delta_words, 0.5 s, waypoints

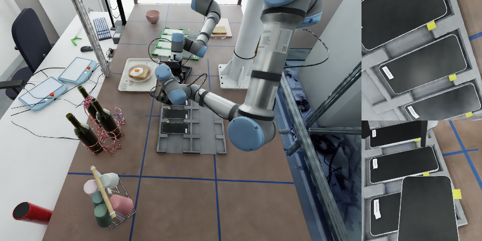R -48 910 941, -8 89 -44, -97 3 24, 76. L -38 874 784, 15 94 31, -89 0 45, 88. Camera 995, -1 82 58, 100 1 0

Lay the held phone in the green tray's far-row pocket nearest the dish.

R left 28 down 5 away 177 cw 33 tipleft 1 close 41 L right 17 down 19 near 123 tipnear 1 cw 46 tipleft 1
